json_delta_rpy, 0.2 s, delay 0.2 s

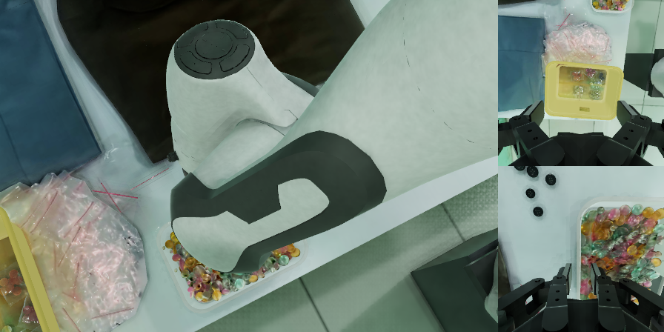R 291 34 52, -17 15 -97, -98 3 18, 24. L 324 308 313, -1 -1 -100, -100 -2 1, 85. Camera 138 66 854, 21 -12 -97, -48 -88 0

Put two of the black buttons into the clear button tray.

{"right": {"position": {"x": -0.6, "y": -0.4, "z": -0.2}, "grip": 0.29}}
